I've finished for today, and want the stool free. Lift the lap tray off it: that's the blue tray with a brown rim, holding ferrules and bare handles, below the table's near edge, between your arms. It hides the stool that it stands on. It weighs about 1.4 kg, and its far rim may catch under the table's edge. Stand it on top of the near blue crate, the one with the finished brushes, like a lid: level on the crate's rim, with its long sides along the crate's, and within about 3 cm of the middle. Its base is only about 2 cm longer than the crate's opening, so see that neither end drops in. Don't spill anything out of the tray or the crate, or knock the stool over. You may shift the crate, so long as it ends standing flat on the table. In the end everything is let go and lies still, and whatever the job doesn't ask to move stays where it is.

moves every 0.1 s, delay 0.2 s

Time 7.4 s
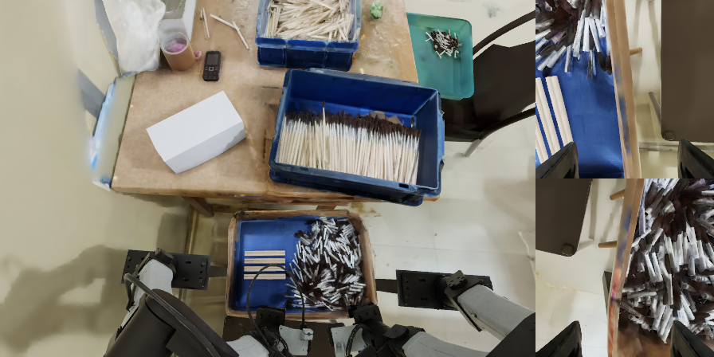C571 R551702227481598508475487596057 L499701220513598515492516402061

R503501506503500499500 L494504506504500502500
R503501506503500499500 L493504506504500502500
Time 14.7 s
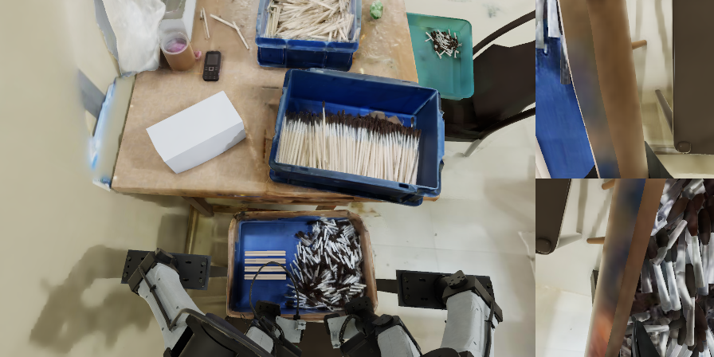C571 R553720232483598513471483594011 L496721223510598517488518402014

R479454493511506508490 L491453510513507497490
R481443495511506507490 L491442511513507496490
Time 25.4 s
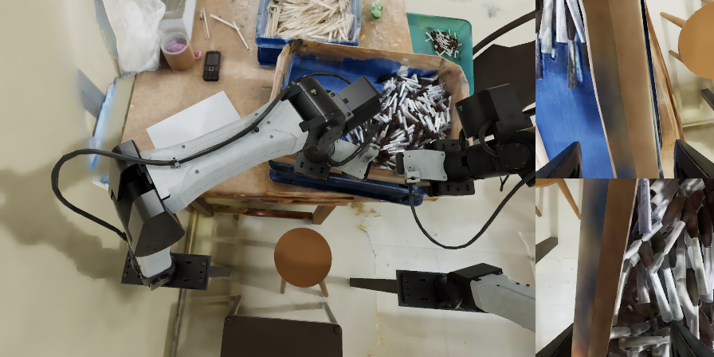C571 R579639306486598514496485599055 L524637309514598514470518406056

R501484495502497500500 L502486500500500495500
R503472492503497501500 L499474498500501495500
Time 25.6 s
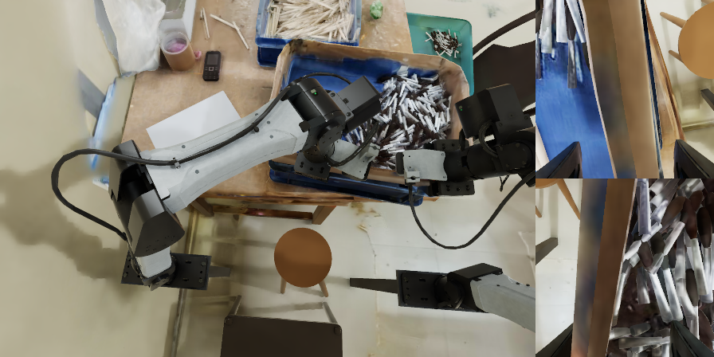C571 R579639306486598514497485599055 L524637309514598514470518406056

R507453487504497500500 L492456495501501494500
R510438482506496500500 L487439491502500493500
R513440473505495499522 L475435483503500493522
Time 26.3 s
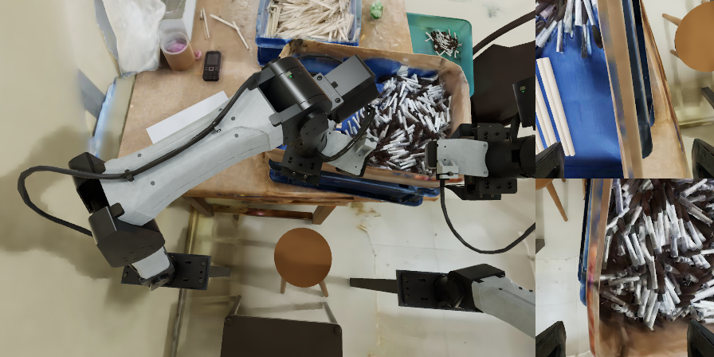C571 R583618302485596524498476597082 L517620305518597517471522407083

R507493483499495497500 L488498490
R506491486500495497500 L490495491
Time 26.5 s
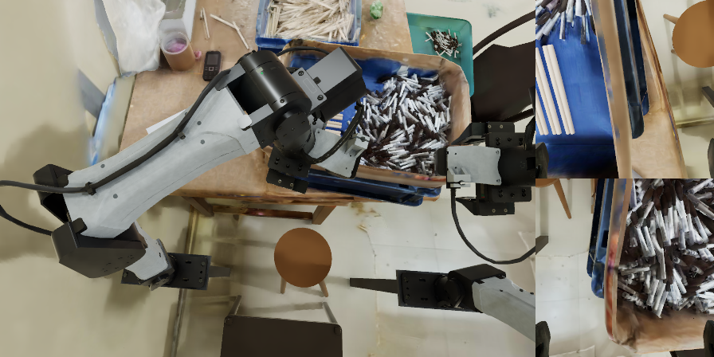C571 R584617299485596522497477597097 L513616303518597518471522407097

R505490486501495497500 L491490491500500497500
R504489487502495497500 L491487491501500496500
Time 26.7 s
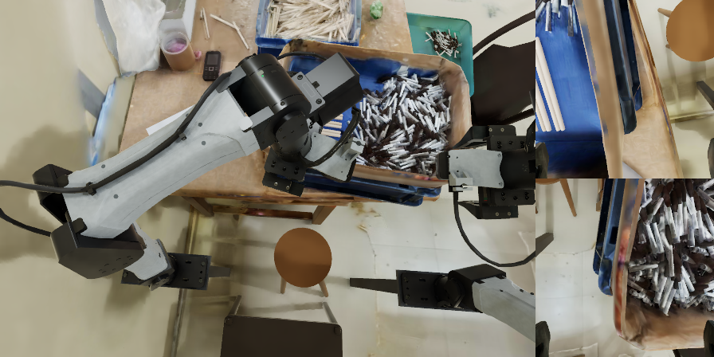C571 R585617297486597521496479598097 L511617302515598516470520407098

R504489488502496498500 L492486492501500495500
R504490490502496498500 L495488493500500495500
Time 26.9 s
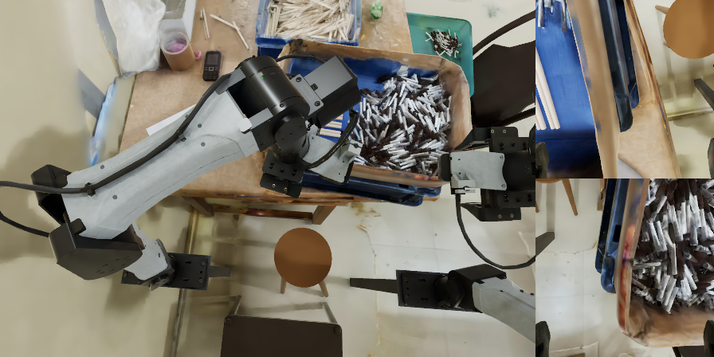C571 R585617296486597520496479598097 L510618301514598516470519407098

R504491492502496498500 L497490494500500496500
R503492492502496498500 L499491495500500496500
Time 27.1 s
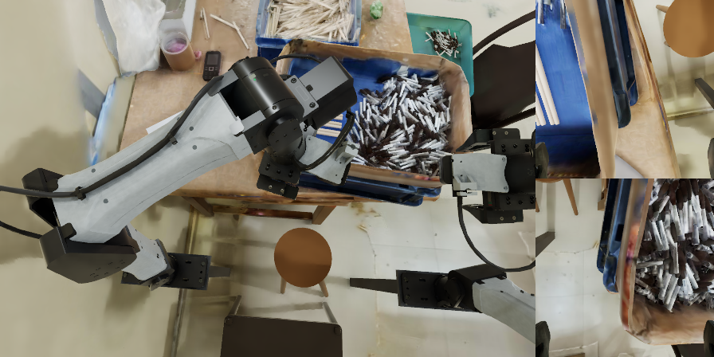C571 R585616296486597520496479598097 L508617300515598516470520407098

R502492493502496498500 L499491495500500496500
R502492493502496498500 L500491495500500496500
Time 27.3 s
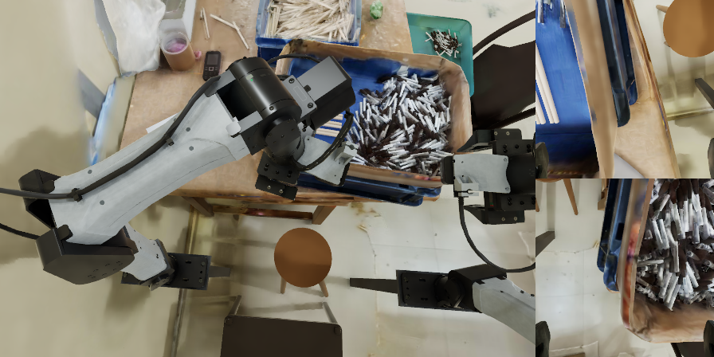C571 R585616295486597520496479598097 L508617300515598517470520407098

R502492493502496498500 L500491495500500496500
R502492493502496498500 L500491496500500496500
R502492493501496498500 L499491496500500496500
R502492493501496498500 L500491496500500496500
R502492493502496498500 L500491496500500496500
R502493493502496498500 L500491496500500496500
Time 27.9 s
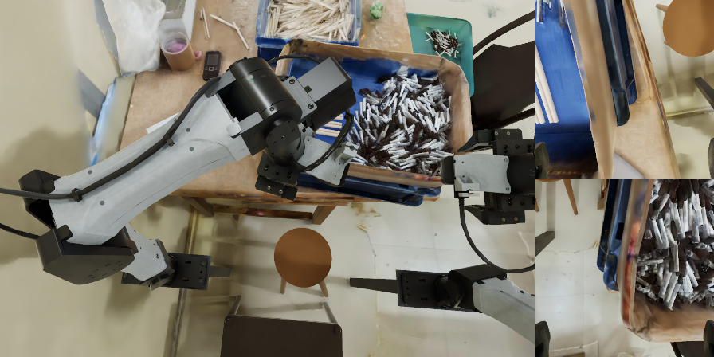C571 R586616295486597521496479598097 L508617300514598517470520407098

R502493493502496498500 L500491496500500495500
R502493493502496498500 L500491496500500495500
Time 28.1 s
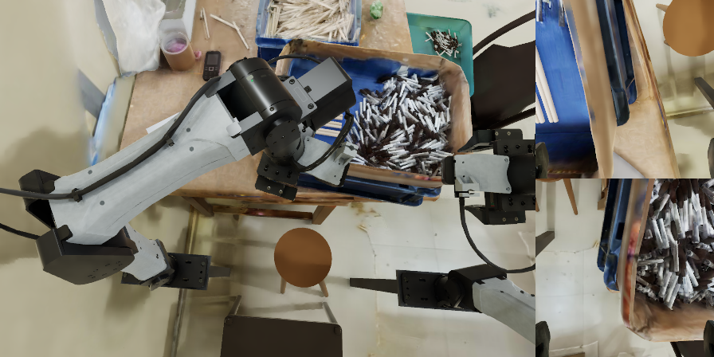C571 R586616295486597521496479598097 L508617300514598517470520407098

R502493493501496498500 L500492496500500496500
R502493494501496498500 L501492497499500496500
R502493494501496498500 L502493497499500496500
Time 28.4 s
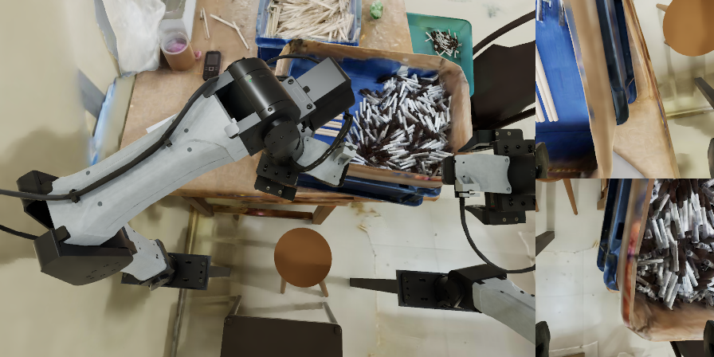C571 R586616295486597521495478598097 L508616300514598517471521407098

R502494495501497498500 L502493497499500496500
R502495495501497498500 L502493497499500496500
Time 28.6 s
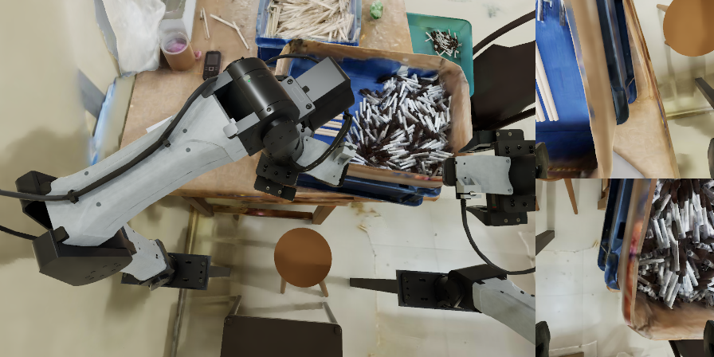C571 R586615295486597521495478597097 L508616300514597517471521407098

R501495496501497498500 L502493497499500496500
R501495496501497498500 L502493497499501496500
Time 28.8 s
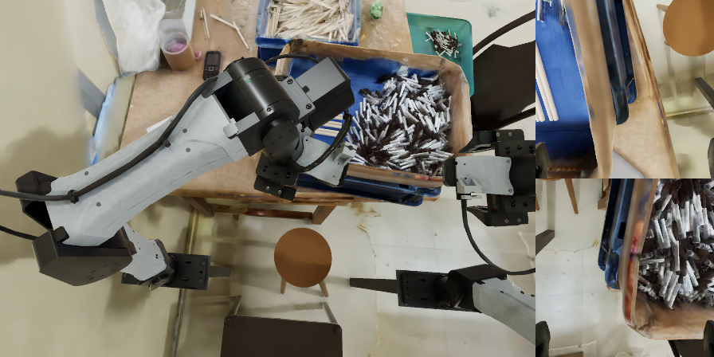C571 R586615295486597521494479597097 L508616300514597517471521407098

R502495496502498498500 L502493497499501496500
R503495496 L501493498500501496500
R503495496 L501494498500500497500
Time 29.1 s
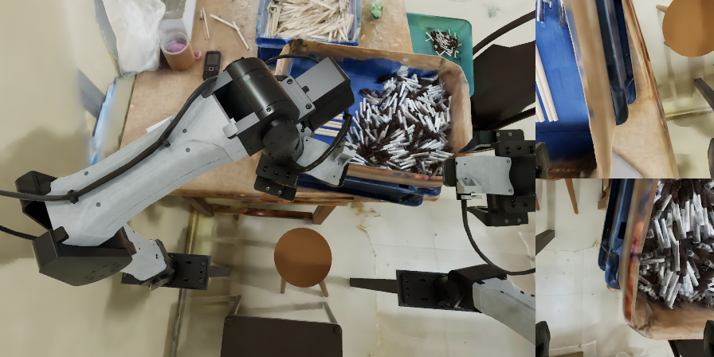C571 R586615295486597521494479597097 L508616300515597517471520407098

R502495497 L501494498500500497500
R502496497 L502495499
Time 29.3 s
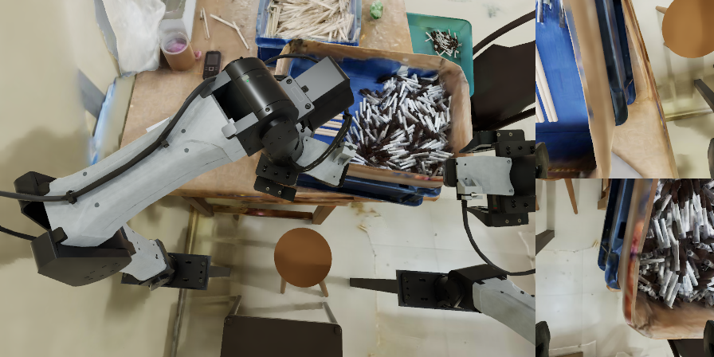C571 R586615295486597521494478597097 L508616299515597516471520407098

R502496497 L502496499
R502496497 L502496499
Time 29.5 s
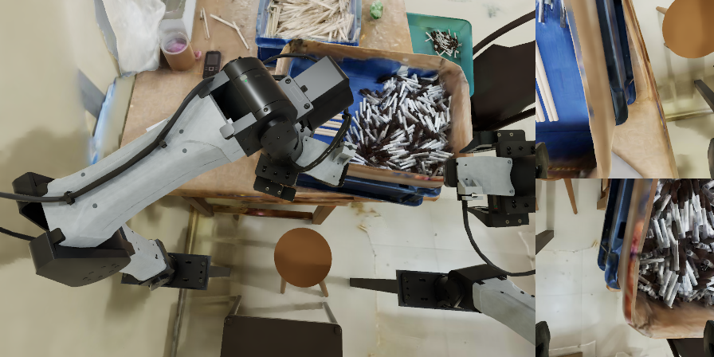C571 R586615295486597521494478597097 L508615299516597517471521407098

R503496497 L502496499
R503496497 L502496499
R502496497 L502496499
R502496497 L501496499
R502496497 L501496499
R502496497 L501496499
R503496497 L501496499
R502496497 L502496499
R502496497 L502497500
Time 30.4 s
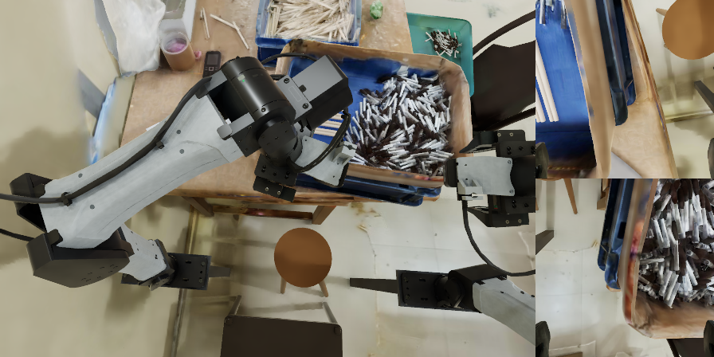C571 R586615295486597521494478597097 L508615299516597516471521407098

done
